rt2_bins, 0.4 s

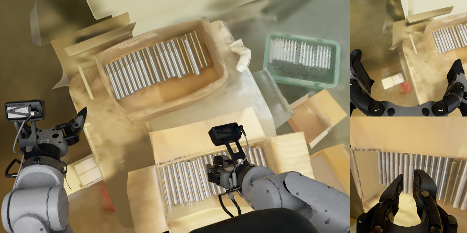R 261 -73 98, 38 39 -84, 2 -91 -42, 16. L 457 233 245, 81 -15 -56, -16 -99 2, 121. Camera 227 28 1170, 16 -4 -99, -26 -97 0

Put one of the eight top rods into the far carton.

0 119 138 99 129 127 128 224 128 128 128 128 128 128 0
